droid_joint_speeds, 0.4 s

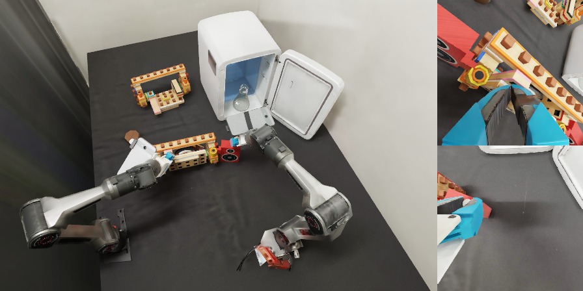R joints 12 77 -67 -10 52 157, 345 -149 145, 52 12 -84, 23 -97 1, 17. L joints 14 72 -53 39 58 8, 278 117 145, 64 -3 -77, 60 -60 52, 0. Camera -191 -45 1030, 51 -3 -86, -3 -100 1

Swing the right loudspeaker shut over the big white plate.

[0.07, -0.38, 0.30, 0.27, 0.04, -0.49, 1.00, 0.00, 0.00, 0.00, 0.00, 0.00, 0.00, 1.00]
